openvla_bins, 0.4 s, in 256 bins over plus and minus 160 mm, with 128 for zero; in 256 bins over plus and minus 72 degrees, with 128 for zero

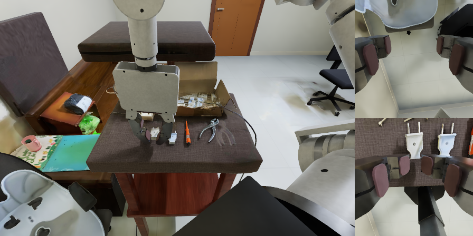R -84 78 595, -4 70 71, 99 10 -5, 23. L -618 345 365, 4 79 61, 99 4 -11, 102. Base. Head -35 40. Camera 475, 0 -76 -65

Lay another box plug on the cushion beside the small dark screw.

128 139 137 128 128 128 59 128 128 128 128 128 128 255 128 128 128 128 128
